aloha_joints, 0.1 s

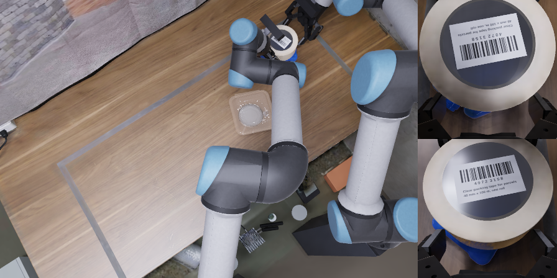R joints -214 -47 74 -99 -66 -128, 683 -425 68, 0 49 -87, 100 0 0, 79. L joints -222 -33 59 -136 -111 43, 682 -315 58, 0 -49 -87, -100 -1 1, 79. Camera 238 248 1252, 24 -16 -96, -57 -82 0
[-3.882, -0.576, 1.027, -2.382, -1.941, 0.750, 0.93, -3.731, -0.826, 1.293, -1.728, -1.147, -2.232, 0.93]

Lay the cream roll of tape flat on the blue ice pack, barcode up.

[-3.887, -0.572, 1.024, -2.391, -1.944, 0.751, 0.93, -3.731, -0.816, 1.294, -1.736, -1.144, -2.232, 0.93]
